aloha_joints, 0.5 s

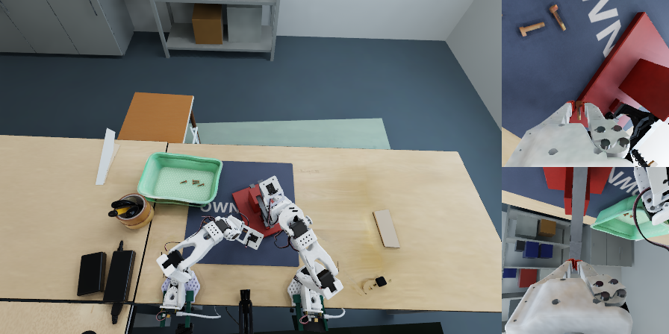R joints -38 -33 3 59 91, 202 -49 200, 73 44 -53, -53 85 -2, 0. L joints 46 -7 19 53 22, 166 14 54, 27 -30 -91, 81 -43 39, 9. Camera -103 -3 871, 52 -1 -85, 2 -100 2
[0.799, -0.123, 0.325, 0.928, 0.376, 0.08, -0.655, -0.579, 0.052, 1.024, 1.580, 0.00]

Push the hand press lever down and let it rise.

[0.844, -0.217, 0.550, 0.465, 0.340, 0.00, -0.655, -0.579, 0.052, 1.024, 1.580, 0.00]
